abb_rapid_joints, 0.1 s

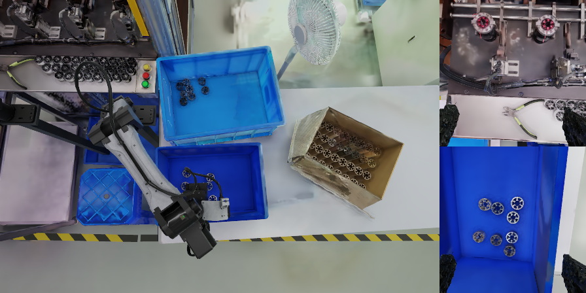R joints -144 127 118 -78 -14 -57, -333 -517 119, 11 -23 -97, -99 -6 -10, 94. L joints 13 77 99 -84 5 11, 276 272 320, 48 1 -88, 1 -100 -1, 94. Camera -298 -542 851, 20 -4 -98, -1 -100 4
T_ROB_R: MoveAbsJ [-144.0,127.1,117.7,-77.7,-14.2,-56.8], vmax, fine, tool0;
T_ROB_R: g_MoveTo 94.0;
T_ROB_L: MoveAbsJ [13.0,76.8,99.2,-83.7,5.4,10.8], vmax, fine, tool0;
T_ROB_L: g_MoveTo 94.0;

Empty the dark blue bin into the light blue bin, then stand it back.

T_ROB_R: MoveAbsJ [-143.9,133.6,125.5,-78.3,-14.2,-56.3], vmax, fine, tool0;
